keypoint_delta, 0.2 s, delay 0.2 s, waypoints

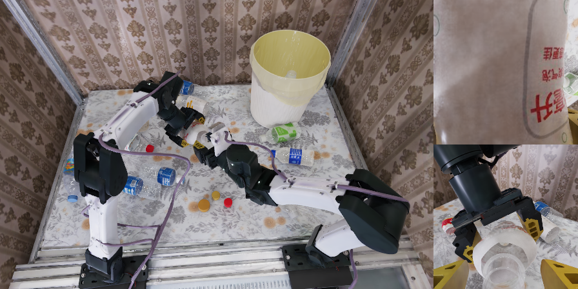R -44 635 432, -58 16 80, 81 0 59, 56. L -95 714 510, 46 89 6, 60 -36 71, 73. Camera 860, -2 84 54, 100 2 0

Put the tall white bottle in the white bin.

R500499501506500504492500496 L501500500474515472522486527
